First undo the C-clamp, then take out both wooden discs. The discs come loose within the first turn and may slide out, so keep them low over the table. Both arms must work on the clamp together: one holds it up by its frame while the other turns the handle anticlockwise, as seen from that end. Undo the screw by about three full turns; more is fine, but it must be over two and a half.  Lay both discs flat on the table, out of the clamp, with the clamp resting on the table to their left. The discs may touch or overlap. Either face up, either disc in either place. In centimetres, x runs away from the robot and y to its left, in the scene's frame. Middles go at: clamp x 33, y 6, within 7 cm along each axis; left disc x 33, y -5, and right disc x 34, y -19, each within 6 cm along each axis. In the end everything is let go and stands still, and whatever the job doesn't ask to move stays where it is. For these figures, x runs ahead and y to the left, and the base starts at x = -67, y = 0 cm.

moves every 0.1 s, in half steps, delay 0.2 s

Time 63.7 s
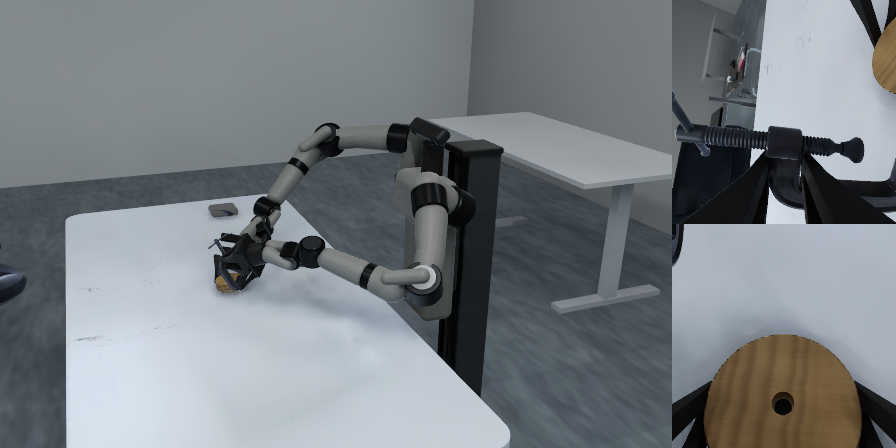C520 R431702681472562427407500536080e501617758 L432675658413537533546585526019e556666609

R492500497 L503516480511478472490
R492496497 L503514480511476472490
R494496498499502502514 L504516482511478472490
R494496498499502502511 L503516484511478472490
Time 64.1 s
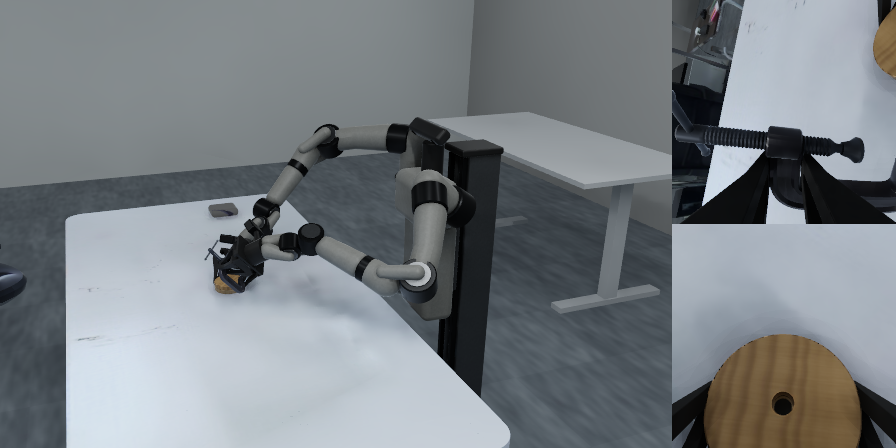C520 R431703681472562427407500536080e500618758 L432678653417551522555572542019e552665610

R494496498500500500509 L504522482512476470490
R494494498 L506526483512476470490
R496486499 L506526487512476470490
R499482497 L506526487514476471490
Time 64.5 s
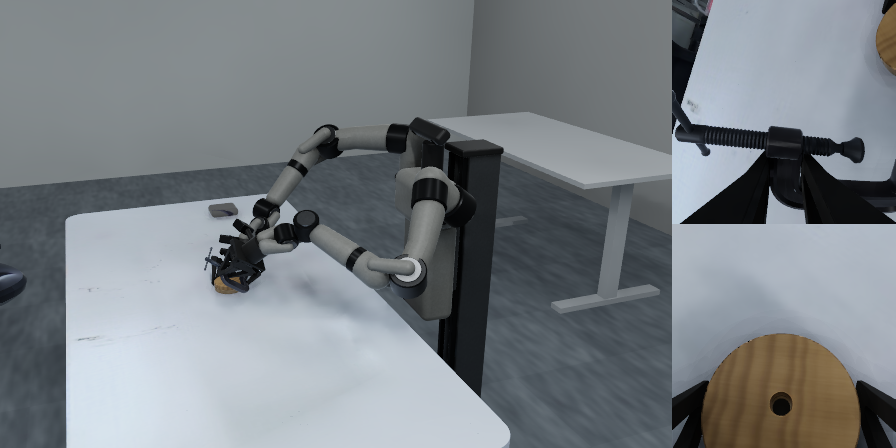C520 R430703681471562427407499537089e500618757 L433680650425565514559557557019e547663613

R499478497 L508524490514478471490
R501474498 L510524491514476471490
R501480498e504494512 L509524492512476470490
R500488500e501498511 L508526496514476471490
